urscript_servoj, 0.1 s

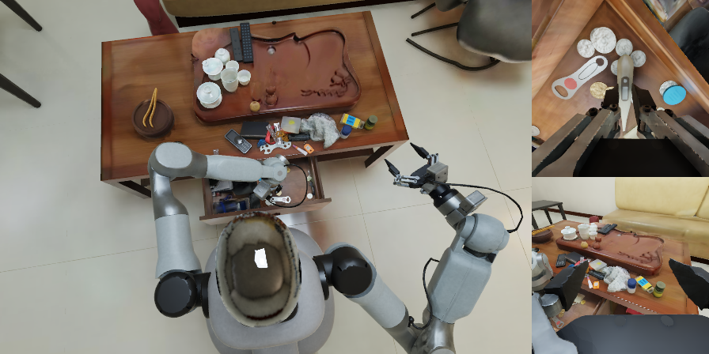R joints -119 54 122 121 64 -35 -57, 297 -443 608, 89 38 -25, 40 -92 2, 92. L joints 150 86 -90 -95 30 -37 53, 330 -76 159, 0 0 -100, 73 68 0, 15. Camera 71 -14 1398, 25 -4 -97, -14 -99 0
servoj([-2.0815, 0.9477, 2.1233, 2.1201, 1.1251, -0.6060, -0.9984]) # right
rq_move(0) # right
servoj([2.6218, 1.4939, -1.5753, -1.6544, 0.5270, -0.6438, 0.9177]) # left
rq_move(213) # left

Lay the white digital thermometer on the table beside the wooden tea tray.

servoj([2.5626, 1.4857, -1.6043, -1.6860, 0.4629, -0.6612, 0.9455]) # left
rq_move(237) # left
